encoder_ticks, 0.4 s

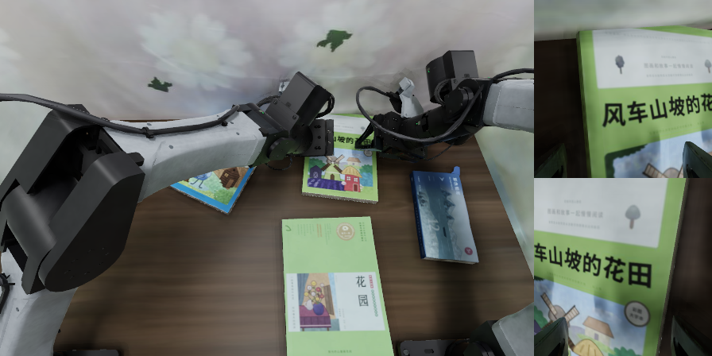R joints 1 109 66 -31 -26 10, 390 -238 41, 25 44 -86, -3 -89 -46, 66. L joints -47 135 100 -13 0 -40, 412 -116 37, 45 -48 -75, -23 -88 41, 72. Camera 56 -3 565, 45 -2 -89, -2 -100 1
2064,3285,2803,1697,1755,2165,66,1517,3587,3182,1895,2046,1598,72

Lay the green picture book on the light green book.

2062,3303,2791,1706,1754,2163,65,1509,3605,3181,1886,2043,1588,73
